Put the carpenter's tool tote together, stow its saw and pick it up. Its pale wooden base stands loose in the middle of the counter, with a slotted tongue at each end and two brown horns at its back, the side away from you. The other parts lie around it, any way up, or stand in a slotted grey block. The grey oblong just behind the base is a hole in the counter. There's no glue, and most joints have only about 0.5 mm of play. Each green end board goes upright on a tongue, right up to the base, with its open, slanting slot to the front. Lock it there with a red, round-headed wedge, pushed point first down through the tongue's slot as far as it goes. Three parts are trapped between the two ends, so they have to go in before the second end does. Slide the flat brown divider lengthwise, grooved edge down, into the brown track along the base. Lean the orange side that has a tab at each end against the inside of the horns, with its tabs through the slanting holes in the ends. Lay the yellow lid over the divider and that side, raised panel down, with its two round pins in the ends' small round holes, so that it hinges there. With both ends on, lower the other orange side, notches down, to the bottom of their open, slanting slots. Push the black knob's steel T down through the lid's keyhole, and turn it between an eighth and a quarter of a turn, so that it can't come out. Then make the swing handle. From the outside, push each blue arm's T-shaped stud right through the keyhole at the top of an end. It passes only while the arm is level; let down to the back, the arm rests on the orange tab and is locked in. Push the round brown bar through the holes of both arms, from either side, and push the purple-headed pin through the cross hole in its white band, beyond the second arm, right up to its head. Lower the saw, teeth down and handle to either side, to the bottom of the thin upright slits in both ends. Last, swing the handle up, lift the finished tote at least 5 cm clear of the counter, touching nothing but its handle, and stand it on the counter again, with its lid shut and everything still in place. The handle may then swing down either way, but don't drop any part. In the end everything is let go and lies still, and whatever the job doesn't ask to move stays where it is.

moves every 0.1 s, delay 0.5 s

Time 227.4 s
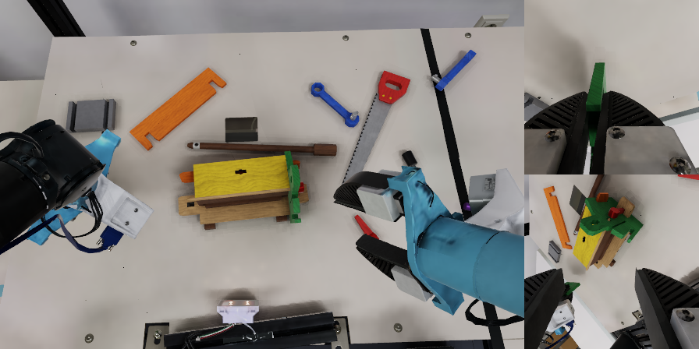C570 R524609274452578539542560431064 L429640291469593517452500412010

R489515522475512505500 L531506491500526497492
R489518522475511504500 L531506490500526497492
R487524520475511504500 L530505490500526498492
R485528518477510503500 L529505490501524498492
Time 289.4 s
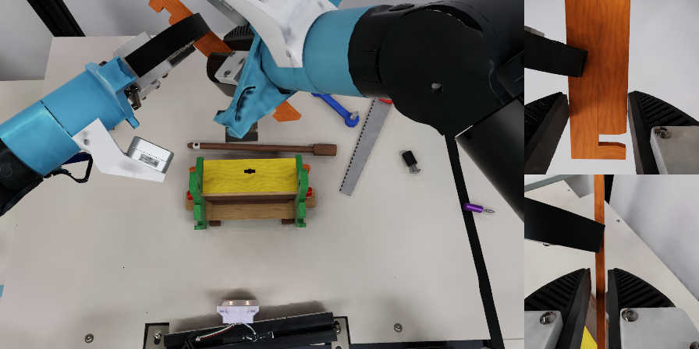C570 R488585314443564552559487580011 L482583319575505566462585537052

R500506499
R500505499 L499498499
R500505499 L499498499
R500504498 L500498499
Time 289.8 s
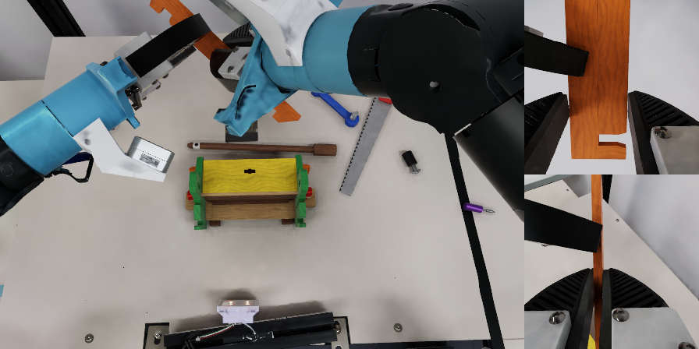C570 R488585314444564552560488579007 L482583319575505566462585536052

R501504498 L500497499
R501503499 L500497499
R501503499 L500497499
R501503499 L500497499
R501503499 L500497499
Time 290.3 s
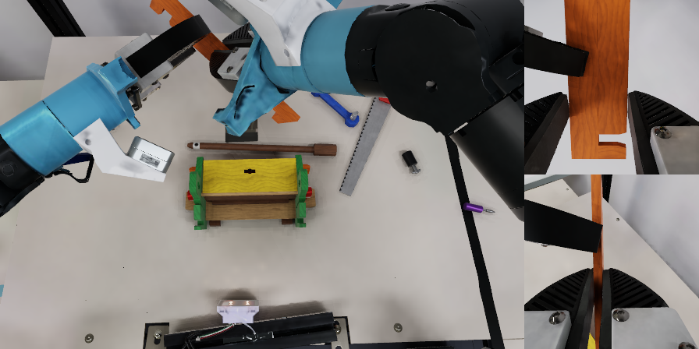C570 R488586314444565552560489579007 L482584319575506566462585536052

R501503499 L500497499
R501502499 L500497499
R501502499 L500498499
L500498499
L500498499
L500498499
L500498499
L501498499
L501498500
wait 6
L500499500501500500515
L500498500501500500515
L500499500500500500511
R498495501500502503494
R498495501500502504494
R498495501500502503494
R498495501500501503494
R499495501
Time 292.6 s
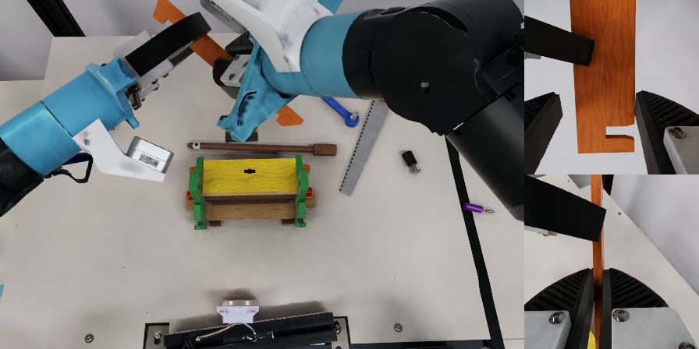C570 R488588314445567550558487581007 L482583319575505566462585536065

R499495501
R498496500 L490500491
R498496500 L481501482
R499497501 L480502478
R502498503 L484504478
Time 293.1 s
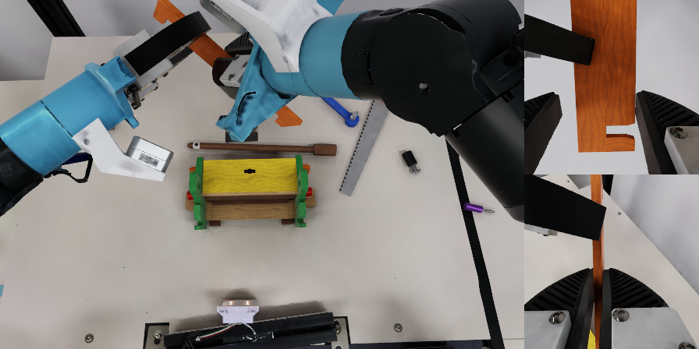C570 R488588314445567550558487580007 L481583319575505566462585536066

R502495503 L478509490496495499500
R501492502 L467514502493486498500
R500491501 L470516507492486498500
R500492501 L464516513490482496500
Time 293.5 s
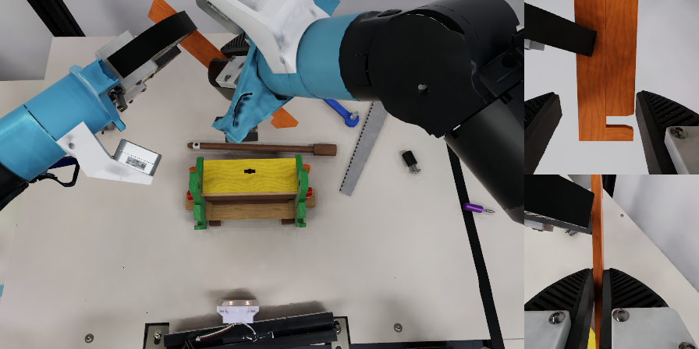C570 R487588313444567550558489581007 L477581317574503567462585537066

R499492501 L460516516489480495500
R499492501 L467519514489484496500
R497499486502495496494 L466521513488483495500
R495507472501490491494 L463522512487482493500
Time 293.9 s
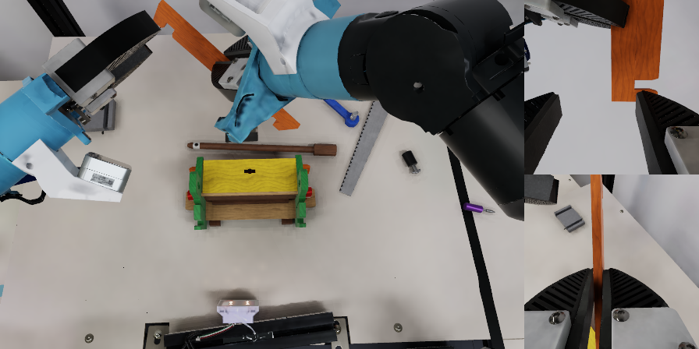C570 R488590313445568549559489580007 L471575312571498570465585539066

R496509472500490490494 L468523510488485495500
R497520468498489488494 L467524509487485494500
R499529466497488486494 L466526507486485494500
R499528470497489487494 L469527506486486494500
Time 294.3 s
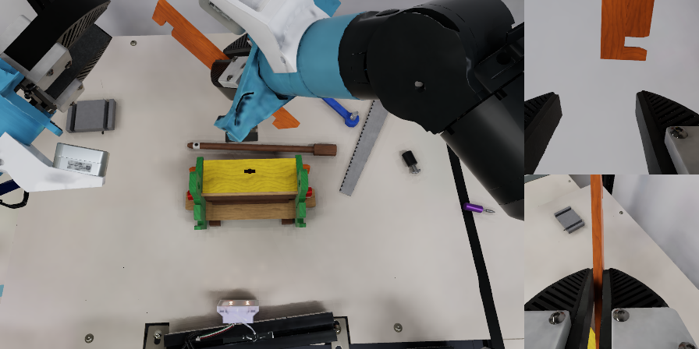C570 R488589314445567550558489580007 L460571315558496581465589530066

R501531469497488486494 L468529504485486492500
R502533468497488486494 L468530503485485491500
R503531470497489487494 L471530502485487492500
R505533470497489486494 L472533500484487492500
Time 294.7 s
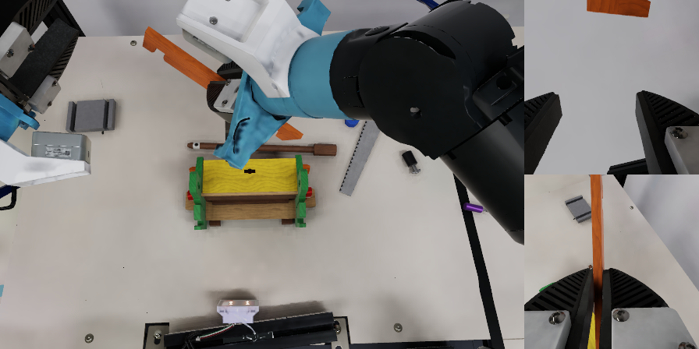C570 R486590306447571545549483585007 L451570318545496589469593519066

R507535469497488486494 L472535498484487491500
R507533472498489487494 L475534497485488492500
R508536472498489486494 L477535495484489491500
R509538473498488486494 L479538493483490492500
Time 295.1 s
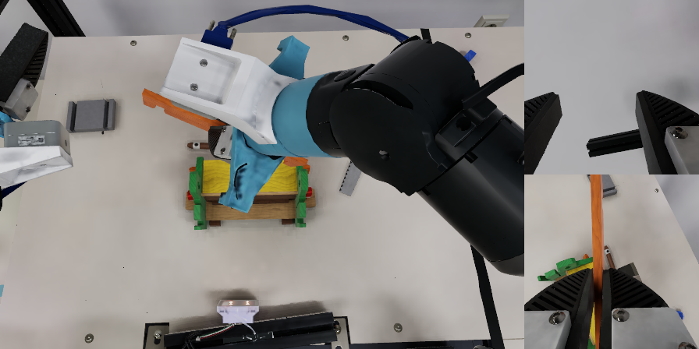C570 R486599297452579537536479591007 L442570318532500595478597508066

R510538474498489486494 L481539493483491492500
R511541476497490487494 L483539491483491491500
R511543479497491488494 L485539490483492490500
R510546481497491488494 L486539488482492489500
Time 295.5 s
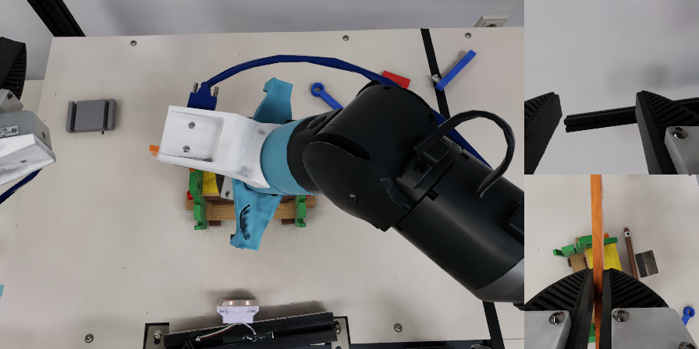C570 R487608289458586530522477595007 L434573317520505598489599497066

R506534488498494492494 L488543484480492487500
R503522493499496495494 L490546480479492485500
R501511497499498498494 L496546476478494484500
R500508497 L500547473477495483500
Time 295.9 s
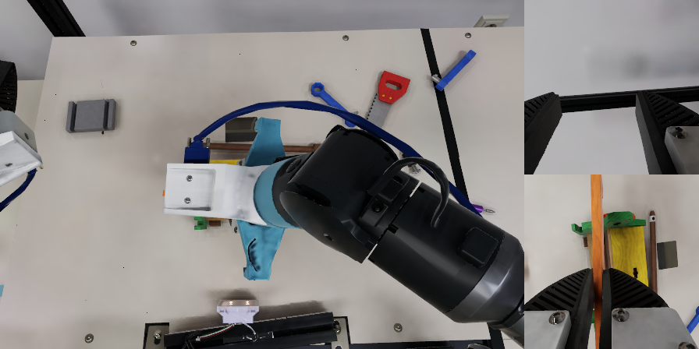C570 R490618282467591525509477597007 L428577314512514598500599486066

R500508497 L507548470476498483500
R500508497 L511547468476499483500
R501507497 L518544466476501483500
R501505497 L522542464476502483500
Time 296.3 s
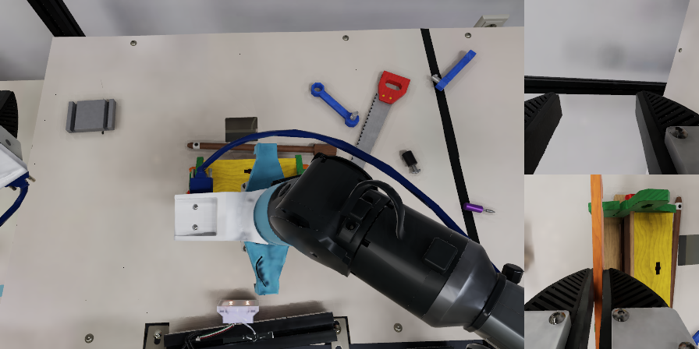C570 R492626278472594522502478598007 L425583309507526596519595473066

R500503498 L525538462477504483500
L528534461478505483500
L523529470482505488500
L523526470483506489500
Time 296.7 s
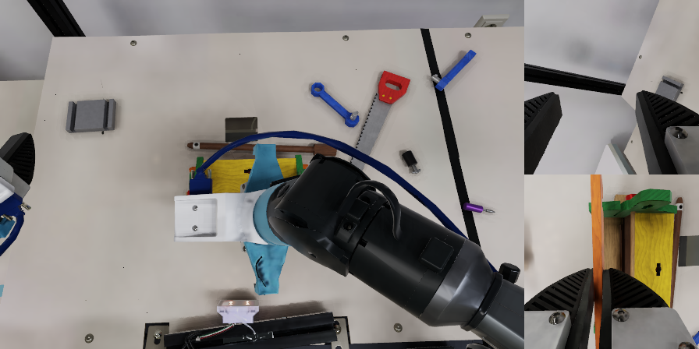C570 R492627278473594521501478598007 L427591300512541591539582458066

L523524470484506490500
L524523470484507490500
L522521472485507492500
L519520475487507493500
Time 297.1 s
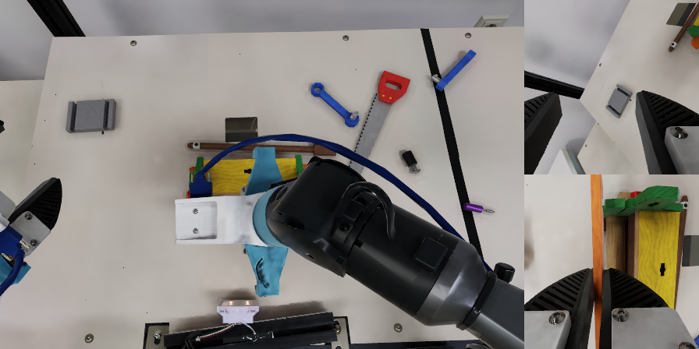C570 R492628278473594521500479598007 L434597289524552582552565444066

L515518479489506495500
L513517482490505497500
L511518484490505498500
L509519486490504498500
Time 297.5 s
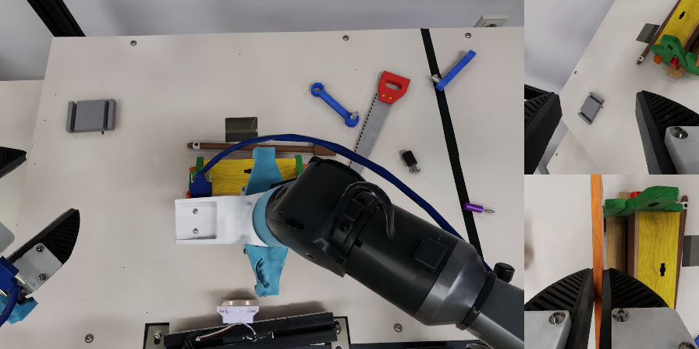C570 R492628278473594521500479598007 L441599281535556575556552436066

L508519486490504499500
L508518487491504499500
L508518487491504499500
L507517488491503499500
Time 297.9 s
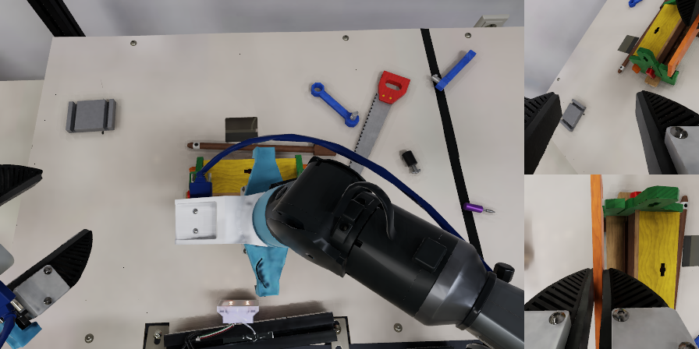C570 R492628278473594521500479598007 L446599276542556571557545431066

L505518490491503500500
L503518492492503500500
L502517493493502501500
L503517494493503501500
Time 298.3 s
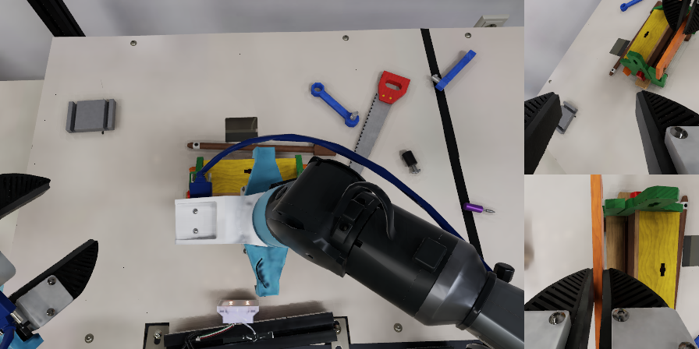C570 R492628278473594521500479598007 L448599274545557569556542429066

L503517494493502501500
L500517496494502502500
L500514497495501502500
L499510498496501502500
